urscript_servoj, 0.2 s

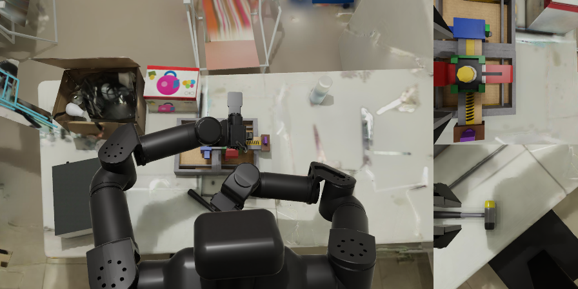R joints -45 -21 82 -108 42 -58 95, 184 1 128, -1 -1 -100, -77 64 0, 24. L joints -74 18 -93 -87 140 18 74, 457 -30 177, 27 -1 -96, -5 -100 0, 90. Camera 36 23 1308, 33 0 -94, -3 -100 -1
servoj([-0.7900, -0.3670, 1.4318, -1.8788, 0.7272, -1.0037, 1.6566]) # right
rq_move(197) # right
servoj([-1.2840, 0.3168, -1.6310, -1.5145, 2.4404, 0.3161, 1.2914]) # left
rq_move(39) # left

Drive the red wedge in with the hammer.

halt
